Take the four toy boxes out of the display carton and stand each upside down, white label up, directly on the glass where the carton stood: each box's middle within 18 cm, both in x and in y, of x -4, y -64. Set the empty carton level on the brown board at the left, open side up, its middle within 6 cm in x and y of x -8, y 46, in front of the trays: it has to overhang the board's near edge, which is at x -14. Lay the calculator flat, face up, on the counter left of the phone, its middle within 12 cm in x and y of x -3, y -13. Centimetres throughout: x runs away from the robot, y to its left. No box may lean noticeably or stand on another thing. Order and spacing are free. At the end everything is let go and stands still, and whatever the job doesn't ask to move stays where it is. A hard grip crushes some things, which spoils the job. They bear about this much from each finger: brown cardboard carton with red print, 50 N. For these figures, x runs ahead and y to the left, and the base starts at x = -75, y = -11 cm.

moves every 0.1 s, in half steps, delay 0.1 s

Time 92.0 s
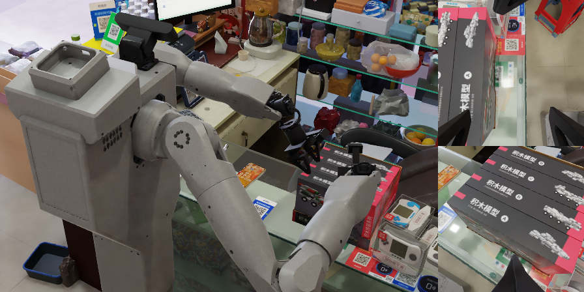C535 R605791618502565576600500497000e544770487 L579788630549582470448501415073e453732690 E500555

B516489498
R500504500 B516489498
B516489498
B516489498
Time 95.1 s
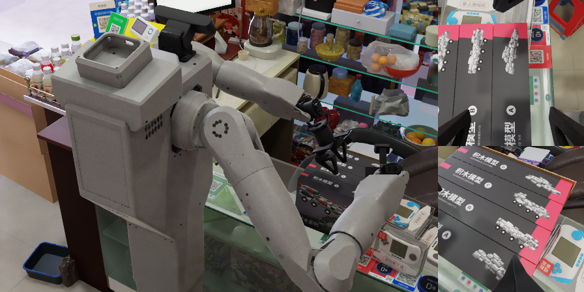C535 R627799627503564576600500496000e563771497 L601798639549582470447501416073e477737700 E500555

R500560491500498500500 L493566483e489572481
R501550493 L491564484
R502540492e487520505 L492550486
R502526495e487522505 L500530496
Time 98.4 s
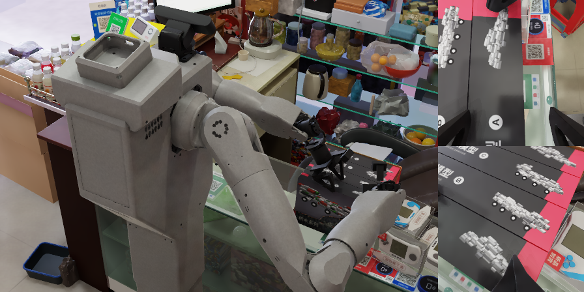C535 R627813625503564577600499497000e559775497 L600812635549582470446501416073e476751696 E500555

R500528500
R499522498 L500504500
R497520495
R490518487
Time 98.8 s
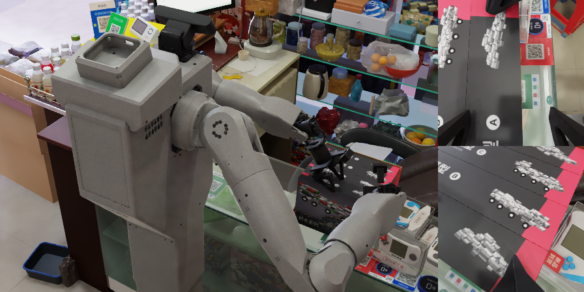C535 R627814625503563577600499497000e558776497 L600812635549582470446501416073e476751696 E500555

R487518482e475514493
R485518478e472516491
R485518478
R485520478
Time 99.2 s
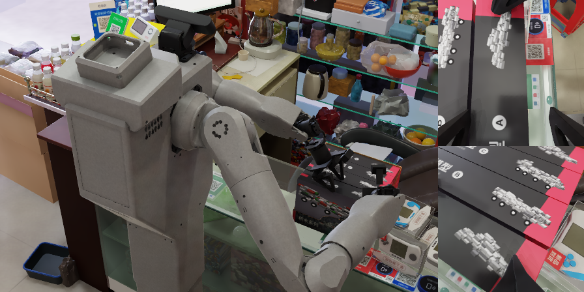C535 R626814624503562578600498497000e556777497 L600812635549582470446501416073e476751696 E500555

R489520481
R491522480
R488522479495502503500e475516496
R487524477495502503500e470518496
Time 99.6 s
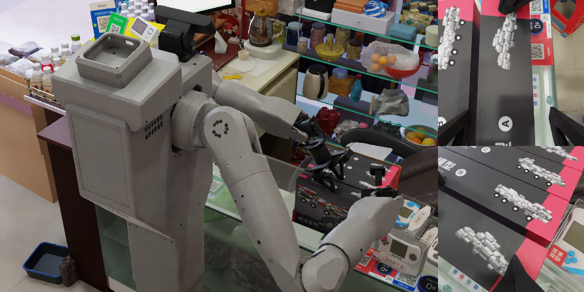C535 R625814622503562578600498498000e554778496 L600812635549582470446501416073e476751696 E500555

R490524483496504505500
R492524486496502505500
R491524489495500503500
R491524489495500503500
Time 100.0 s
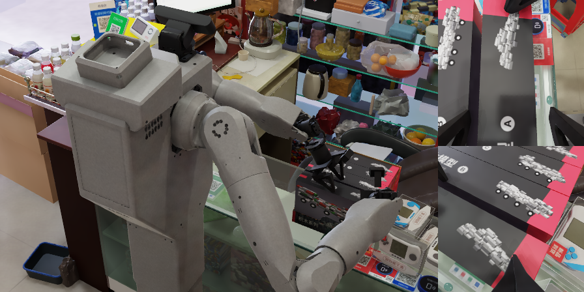C535 R624814621504562578600498497000e551779496 L600812635549582470446501416073e476751696 E500555

R493524488495502503500
R493524488495502503500
R492524491495500503500
R494524490495500503500
R494522490495500503500
R492522491495500503500
R494524490495500503500
R494522490495500503500
R494522490495500503500
R492522491495500503500
R492522491495500503500
R494522490495500503500
R494522490495500503500
R494522490495500503500
R494522490495500503500
R494522490495500503500
R494522490495500503500
R492522491495500503500
R492520491495500503500
R494520490495500503500
R494520490495500503500
R494520490495500503500
R494520490495500503500
R492520491495500503500
R494520490495502503500
R494522490495502503500 L499508498
R494522490496500505500 L498516497
R494520490496500505500 L496520498
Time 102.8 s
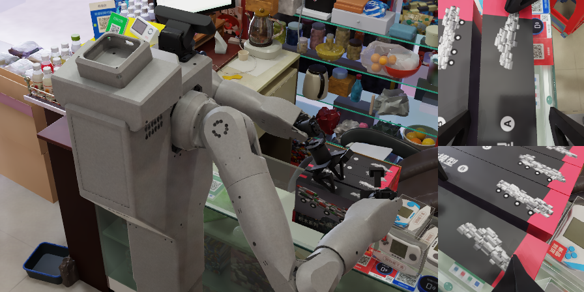C535 R624814621505562578600497496000e551779496 L600812635549582470446501416073e475751696 E500555

R494520490 L496516498
R495520491 L499512498e493524492
R495520491 L502514499e493528492
R493520492 L498520497
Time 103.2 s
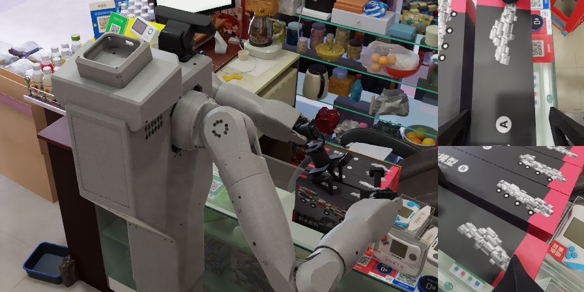C535 R624814621504562578600498496000e551779496 L599815635549582470446502416073e475753695 E500555

R495520491 L500518500
R495520491 L500516500
R493520492 L500514500
R493520492 L502514499499500498495e493524492
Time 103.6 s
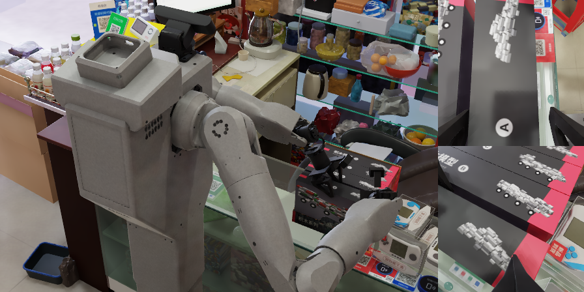C535 R624814621504562578600498496000e551779496 L600817635549582470447501415073e474756694 E500555

R495520491 L500518500501502497495e492528491
R495520491 L499522498502500499500
R493520492 L499518498502500499500
R493520492 L499516498
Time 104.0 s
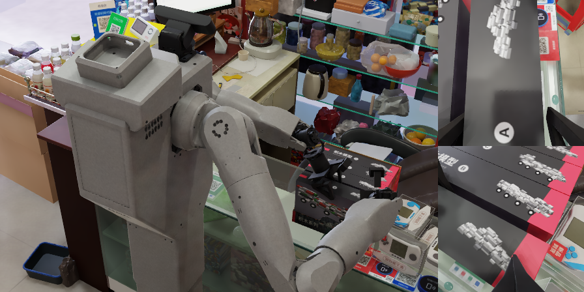C535 R624814621504562578600498497000e551779496 L600821636550582472446504416068e474759693 E500555

R495520491 L500516500503500498500
R495520491 L501518502503500498495
R495520491 L501522502503500498495e494528490
R495520491 L499522503e493530488
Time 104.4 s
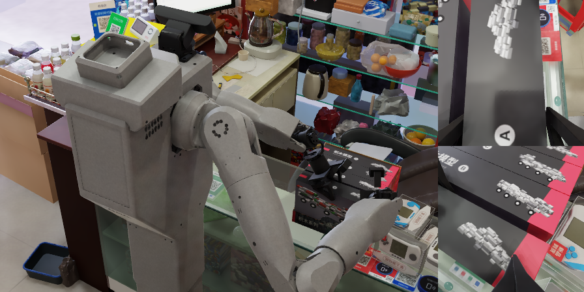C535 R624814621504562578600498497000e551779496 L601821636552581473446506416063e473760692 E500555

R493520492 L497522499
R493520492 L497516499
R493520492 L500500500500500500500
R495518491
